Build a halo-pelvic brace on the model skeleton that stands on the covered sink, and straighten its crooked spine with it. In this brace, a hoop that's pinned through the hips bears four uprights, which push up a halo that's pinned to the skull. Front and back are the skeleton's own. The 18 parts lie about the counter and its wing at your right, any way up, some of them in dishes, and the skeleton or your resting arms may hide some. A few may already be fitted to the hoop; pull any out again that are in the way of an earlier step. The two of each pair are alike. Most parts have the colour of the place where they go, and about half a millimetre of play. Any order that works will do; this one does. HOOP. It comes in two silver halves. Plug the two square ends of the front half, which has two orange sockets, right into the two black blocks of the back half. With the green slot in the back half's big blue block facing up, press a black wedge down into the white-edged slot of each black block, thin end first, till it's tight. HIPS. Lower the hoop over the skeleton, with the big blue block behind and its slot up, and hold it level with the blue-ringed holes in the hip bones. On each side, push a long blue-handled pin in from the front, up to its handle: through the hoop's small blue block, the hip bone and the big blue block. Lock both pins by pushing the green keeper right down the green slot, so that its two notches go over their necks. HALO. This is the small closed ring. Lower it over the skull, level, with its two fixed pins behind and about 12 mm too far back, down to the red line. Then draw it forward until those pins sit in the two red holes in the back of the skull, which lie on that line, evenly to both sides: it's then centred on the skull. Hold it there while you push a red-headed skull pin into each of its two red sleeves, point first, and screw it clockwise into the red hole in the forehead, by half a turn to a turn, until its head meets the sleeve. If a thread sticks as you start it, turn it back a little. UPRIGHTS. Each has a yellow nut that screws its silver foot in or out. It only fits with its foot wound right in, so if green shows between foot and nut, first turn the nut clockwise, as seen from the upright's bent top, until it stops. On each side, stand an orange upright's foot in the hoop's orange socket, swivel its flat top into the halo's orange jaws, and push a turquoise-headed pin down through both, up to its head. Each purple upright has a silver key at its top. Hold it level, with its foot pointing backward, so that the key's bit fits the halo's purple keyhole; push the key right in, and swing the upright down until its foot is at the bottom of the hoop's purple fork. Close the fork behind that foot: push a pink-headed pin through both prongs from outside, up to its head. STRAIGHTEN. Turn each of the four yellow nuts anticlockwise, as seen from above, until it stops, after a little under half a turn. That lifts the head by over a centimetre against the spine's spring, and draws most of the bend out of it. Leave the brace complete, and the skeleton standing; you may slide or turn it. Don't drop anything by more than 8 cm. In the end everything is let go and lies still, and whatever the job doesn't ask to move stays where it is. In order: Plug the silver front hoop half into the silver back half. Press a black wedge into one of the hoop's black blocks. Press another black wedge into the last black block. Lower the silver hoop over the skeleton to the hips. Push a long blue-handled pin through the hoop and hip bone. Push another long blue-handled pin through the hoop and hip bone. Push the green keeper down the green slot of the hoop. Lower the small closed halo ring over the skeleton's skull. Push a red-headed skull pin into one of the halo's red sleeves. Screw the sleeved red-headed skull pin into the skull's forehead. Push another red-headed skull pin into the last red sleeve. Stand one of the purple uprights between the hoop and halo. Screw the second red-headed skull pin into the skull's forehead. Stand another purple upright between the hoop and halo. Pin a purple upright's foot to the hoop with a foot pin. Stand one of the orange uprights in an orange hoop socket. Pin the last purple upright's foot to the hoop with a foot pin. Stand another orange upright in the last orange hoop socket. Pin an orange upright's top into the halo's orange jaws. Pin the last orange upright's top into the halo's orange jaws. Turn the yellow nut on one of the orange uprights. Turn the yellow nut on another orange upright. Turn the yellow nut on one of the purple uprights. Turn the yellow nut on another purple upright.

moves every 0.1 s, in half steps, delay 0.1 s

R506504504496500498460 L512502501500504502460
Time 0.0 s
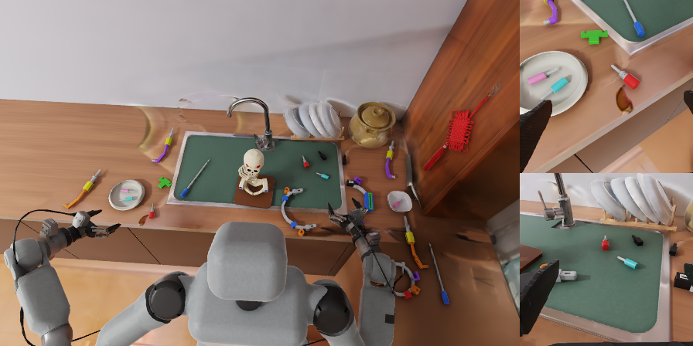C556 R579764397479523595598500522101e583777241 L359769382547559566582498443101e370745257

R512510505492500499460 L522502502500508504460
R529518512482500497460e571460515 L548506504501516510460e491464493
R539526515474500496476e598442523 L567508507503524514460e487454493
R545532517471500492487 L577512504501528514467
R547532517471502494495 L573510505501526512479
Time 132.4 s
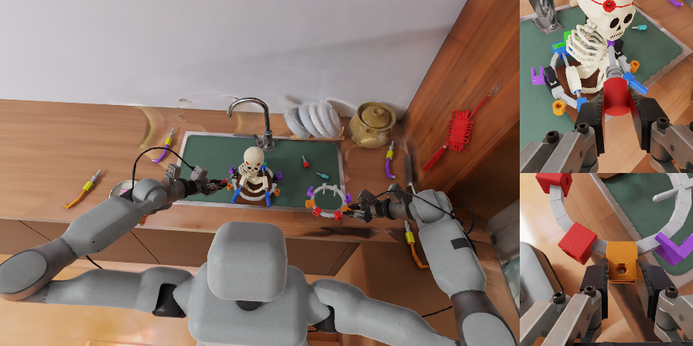C556 R575745376450579535557500582024e612670261 L468744404566560545570474433020e362679300

R426462560 Le516466501
R428464557 L498506500
R426464560502496500490 L498506500
R424464562e476442578
R417464568502496500490e456426585 Le512478499
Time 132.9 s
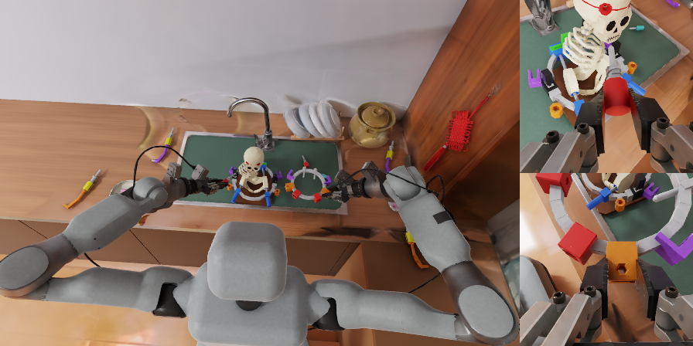C556 R556737390449579534555500583024e615667277 L469743404566560545569474433020e363675301

R415466574 Le514474499
R406468579500496500490
R400468584
R396474588502496500490e424444606
R394476588e415450605
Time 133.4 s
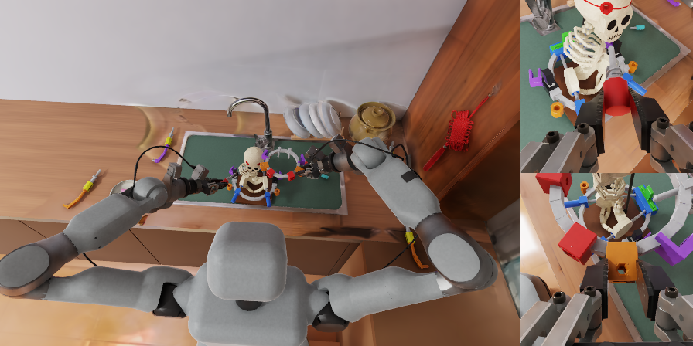C556 R533729409448579533553500585024e603652300 L468744404566560545569474433020e365672301

R402484583502496500490
R410486579 Le510484499
R434502559 Le510484499
R453514542
R474524524e470496530
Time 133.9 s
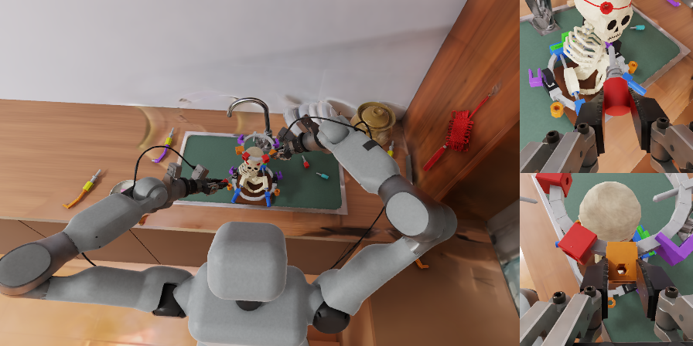C556 R513729426448579532552500586024e587646321 L468744404566560545569474433020e366671301

R485526511e477496520
R496520504
R496512502
R494500502
R494496502
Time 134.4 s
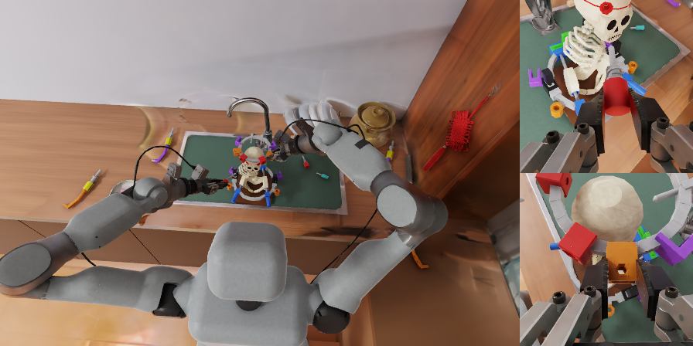C556 R510735428447579532552500586024e584646325 L468744404566560545569474433020e366670301

R494494502
R496494504
R496494504
R496496502
R498496502
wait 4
R500510500500498500490
R500520500
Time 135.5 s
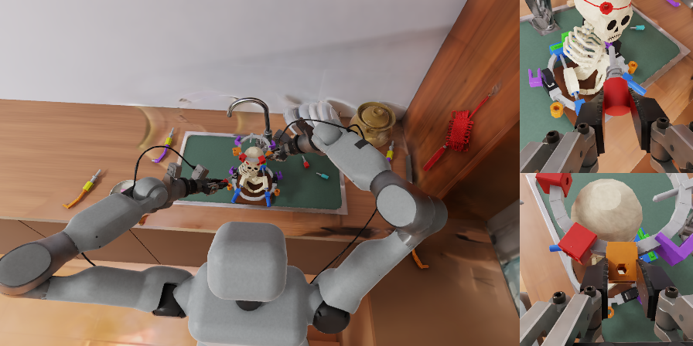C556 R510734428447578533551499586024e584646325 L468744404566560545569474433020e366670301

R500530498
R502532498
R504522498
R504518498
R504518500
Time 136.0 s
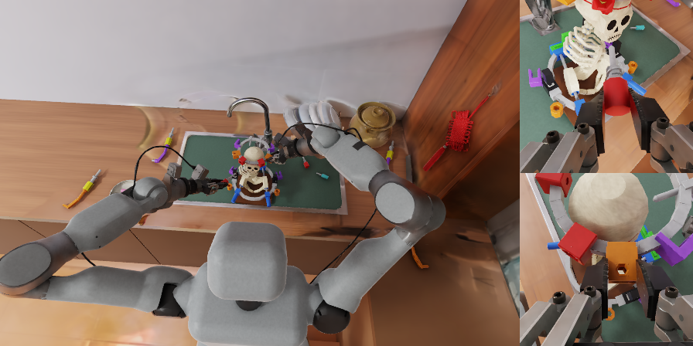C556 R509739428447578532551499586024e584647327 L468744404566560545569474433019e366670301

R504524500
R504528500
R504530500
R502520500
R502516500
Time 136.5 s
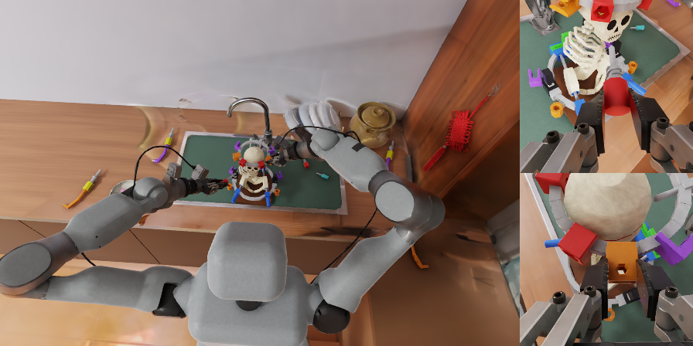C556 R510743428446578532551499586024e585648328 L468744404566560545569474433019e366670301

R504512500
R504506500
R504506500
R504506500
R504506500
R504506500
R504506500
R502506500
R502506500
R504506500
R502506500
R502506500
R504506500
R504508500498500496490
R504508500
R504508500
R504508500
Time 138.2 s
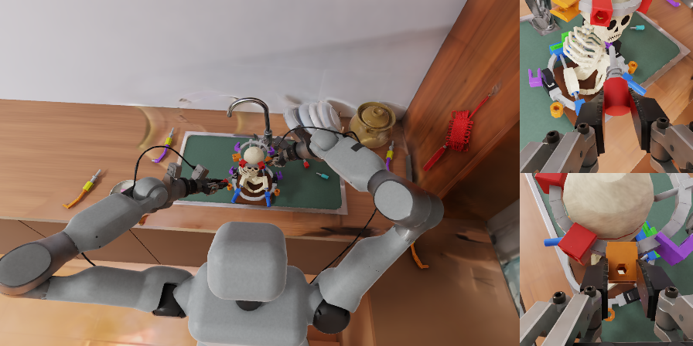C556 R509743428447578532550499586024e584648329 L468744404566560545569474433019e366670301

R504510500
R504510500
R504508500
R504508500
R504510500
R504510500
R504508500
R504508500
R504510500
R504510500
R504508500
R506504500500498498490
R506502500
R502498500498496500490
R502500500
R502500502500496500490
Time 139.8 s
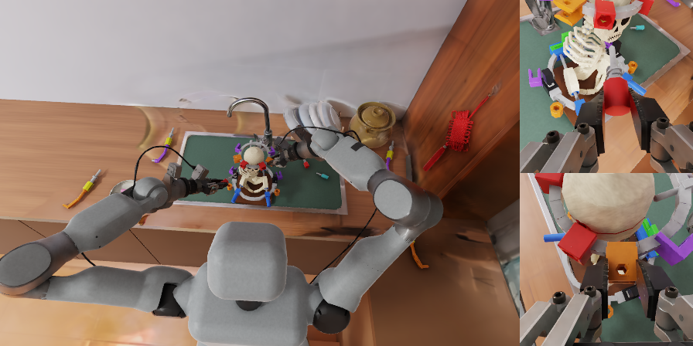C556 R510744428447579530549499587024e584648329 L468744404566560545569474433019e366670301

R502500502
hold
hold
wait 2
R502500500500498500490
R502500500500496500490
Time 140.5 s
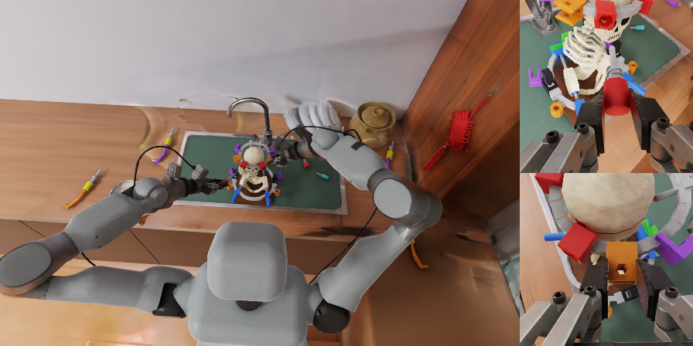C556 R510744428446579529547499588024e584649330 L468744404566560545569474433020e366670301

hold
R500500498
R500500496
R500500496
R500500494
R498500494
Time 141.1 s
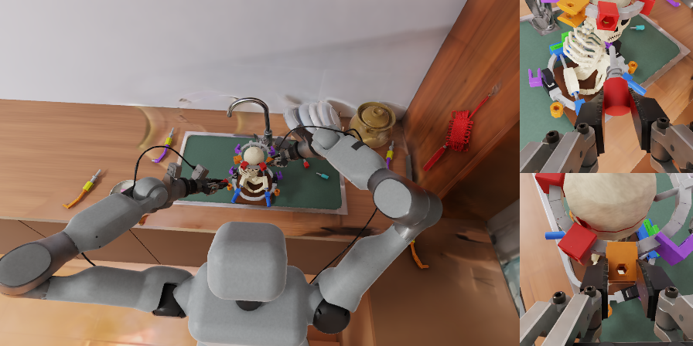C556 R511744428446579529546499589024e585649330 L468744404566560545569474433020e366670301

R498500494
R498498494
R498498494
R498498494
R498498494
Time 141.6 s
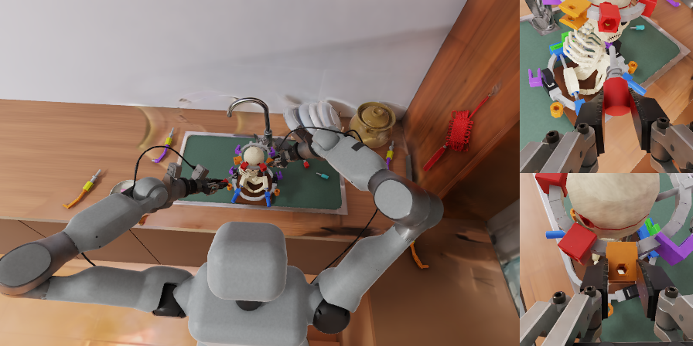C556 R511745427446579529546499589024e585648329 L468744404566560545569474433020e366670301

R498498494
R495498492500502502490
R493498488500506502490
R493500486498506500490
R493500486498506500490
R495500488
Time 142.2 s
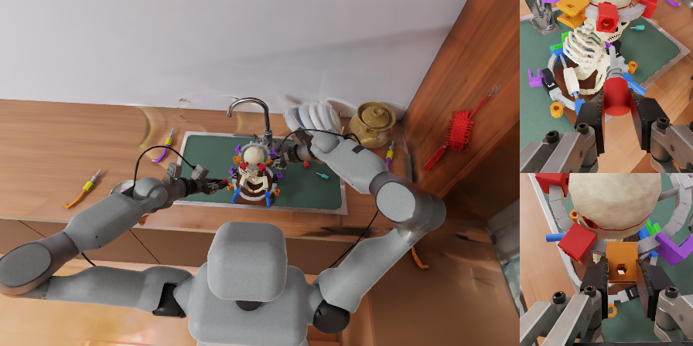C556 R510745426447579532550499586024e585648328 L468744404566560545569474433020e366670301

R497500490
R497500492
R497500492
R497500492
R497500492
R497500492
R497500492
R497500492
R497500492
R497500492
R497500492
R497500492
R500500500500494500490
R502500504500492500490
R500500506498492500490
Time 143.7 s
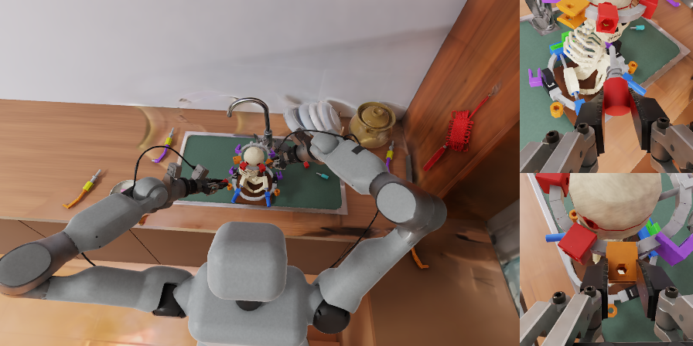C556 R510744426447579532550498587024e585648327 L468744404566560545569474433020e366670301

R500500502498494500490
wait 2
R498502496
R498502494
R496502494
R495502492
R495502490500502500490
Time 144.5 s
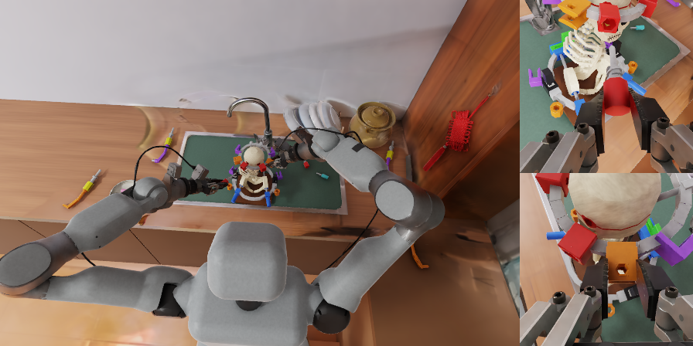C556 R510745427446579530547499588024e585648329 L468744404566560545569474433020e366670301

R493500488500504500490
R493500486498504500490
R495500488498504500490
R498500494
R498500494
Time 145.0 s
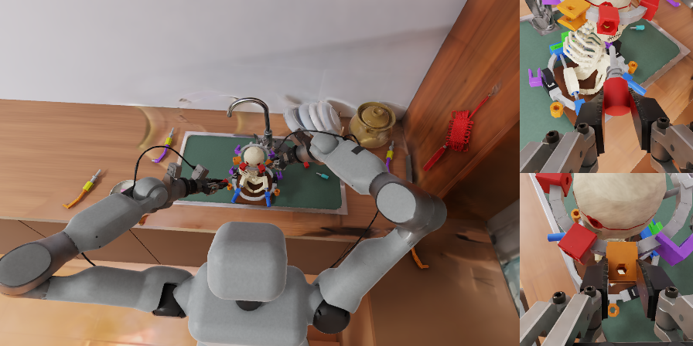C556 R510745425447579532550499587024e585647327 L468744404566560545569474433020e366670301

R498500496
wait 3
L509500507
L515500517
L520500521
L520502521
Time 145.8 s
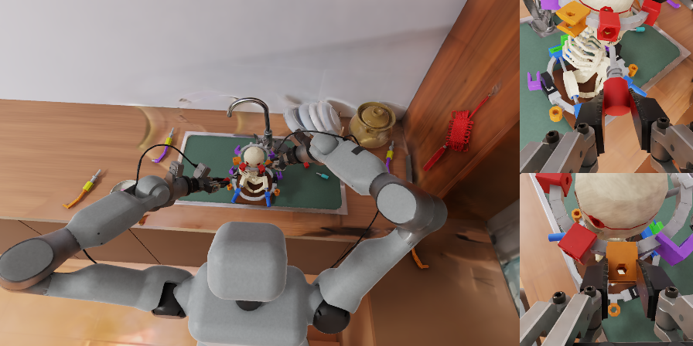C556 R510745425447579532550499586024e585647327 L470744406566560545569474433020e367669304

L515502515
L511502511
L509500509
L509500509
L509500509
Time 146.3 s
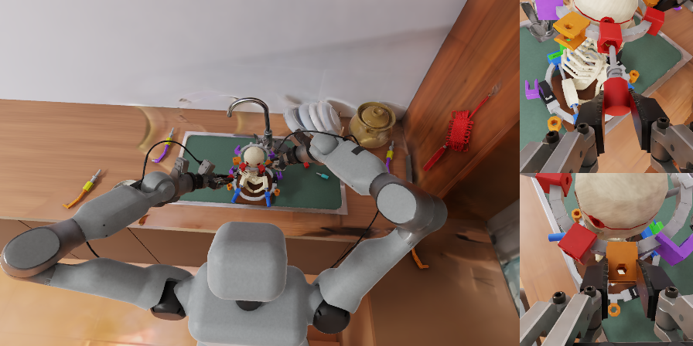C556 R510745425447579532550499586024e585647327 L474744409566560545569474433020e369667310

L507502510
L507502510
L509502509
L509500509
L509500509
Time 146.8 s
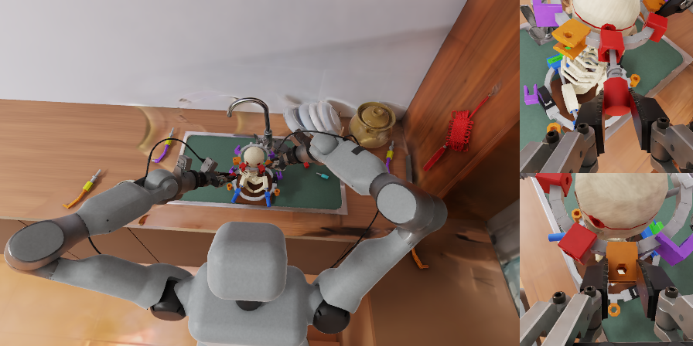C556 R510745425447579532550499586024e585647327 L476744412566560545569474433020e371665313

L509500511
L509502509
L509502509
L509500509
L509498509
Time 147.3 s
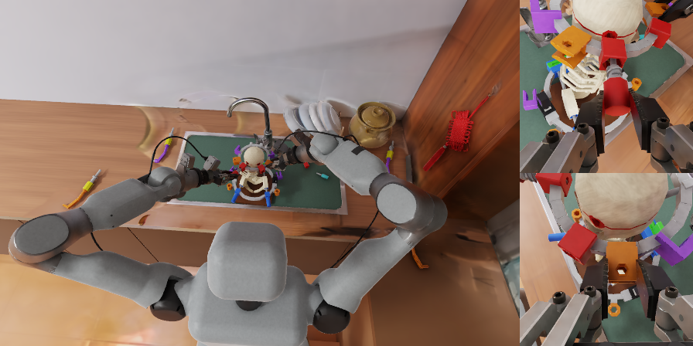C556 R510745425447579532550499586024e585647327 L478744414566560545569474433020e373664316

L511500509
L508500505
L508498505
L509498507
L506498506
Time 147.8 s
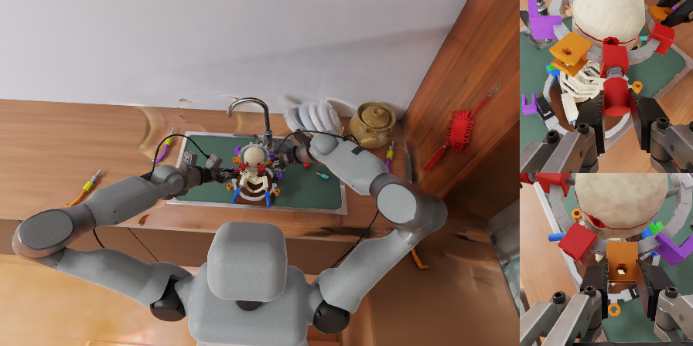C556 R510745425448579532550499586024e585647327 L479744416566561545569474433019e374663319

L504498502
hold
hold
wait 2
L502498500500498500516
L502498500500498500516
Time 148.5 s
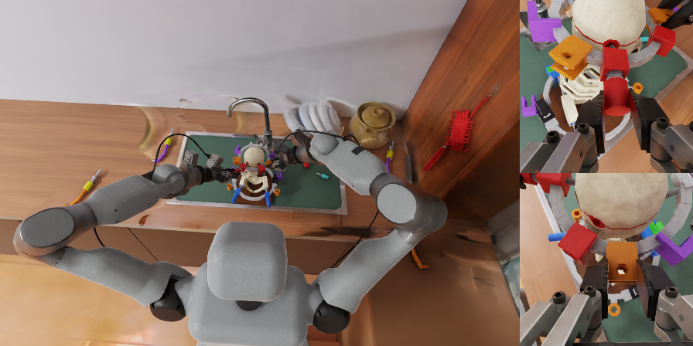C556 R510745425448579532550499586024e585647327 L480744416566560545570474433020e375662320

L500500500500500500513
hold
hold
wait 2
L492488499
L488476497
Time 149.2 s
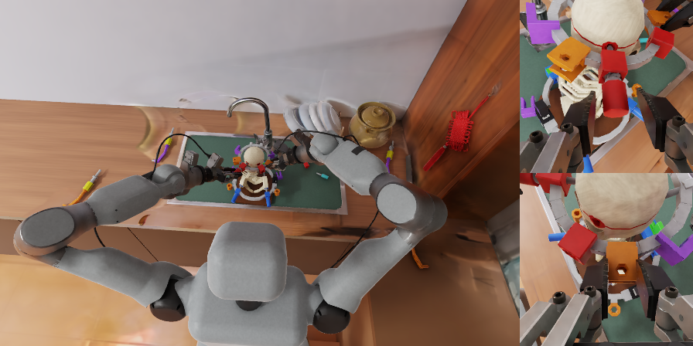C556 R510745425447579532550499586024e585647327 L480744416566561545570474433034e375662319

L486444499500496494500
L484422497497494488500
L488392499492488475500
L494376498487484465500
L496392500487484465500
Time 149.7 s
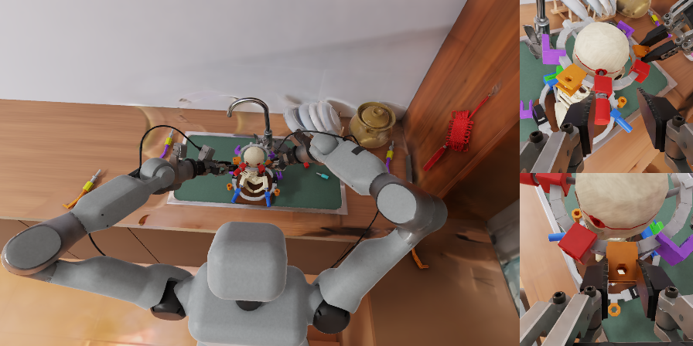C556 R510745425447579532550499586024e585647327 L477727414570555545570460440034e371665309

L496416500487482465500
L496448496483480461500
L500464494483480457500
L499486492485484465500
L501496492488488473500e466568495
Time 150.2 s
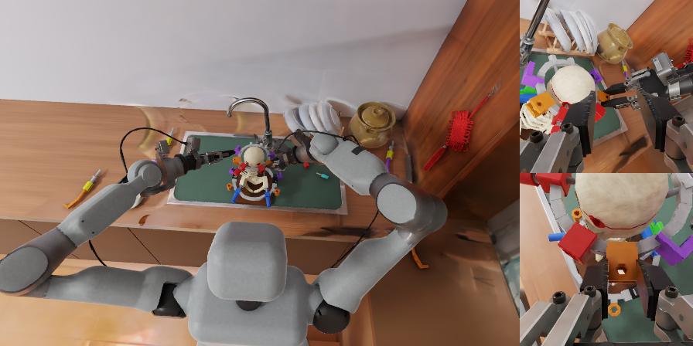C556 R510745425447579532550499586024e585647327 L476710415578535552559430459034e364675302

L501500492488490477500e451614512
L503500492490492479500
L505500488492492475500e463658517
L501506488490490471500e481656509
L499518482488490469500
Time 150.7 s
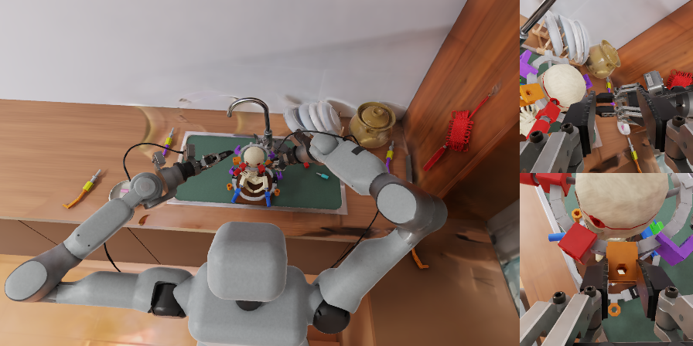C556 R510745425447579532550499586024e585647327 L475711414578524557546416472034e355707304

L493522482488488469500
L490534477488488471500e543718489
L486540471488488473500e562714469
L487544463490490469500
L475560462488488471500
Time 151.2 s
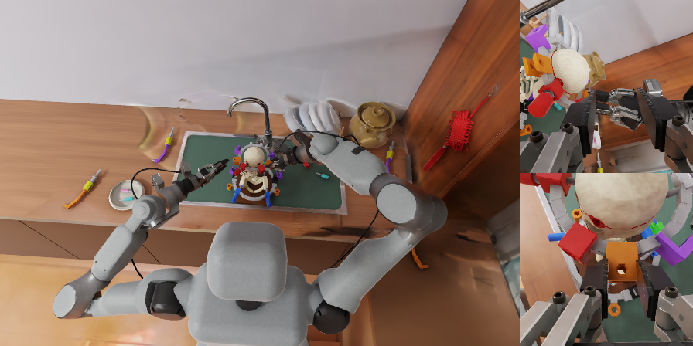C556 R510745425447579532550499586024e585647327 L472719409576511564525404486034e363753298

L471580464486488471500
L473586466488488475500
L482584477486490477500
L493576486488492479500
L519548515493494488500
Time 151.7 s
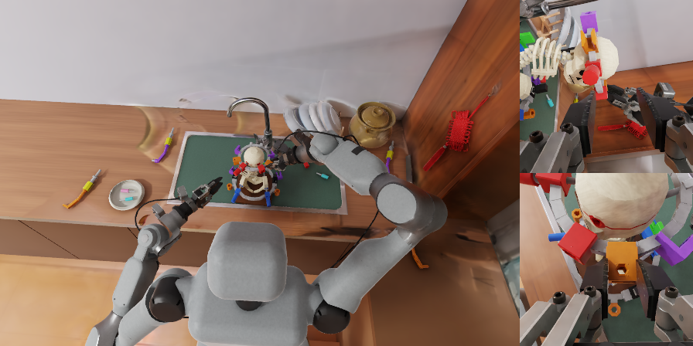C556 R510745425447579532550499586024e585647327 L466737402570500571504400496034e381775273

L539524537494498494500
L554502548
L556502556
L550500546
L539498533e499512566
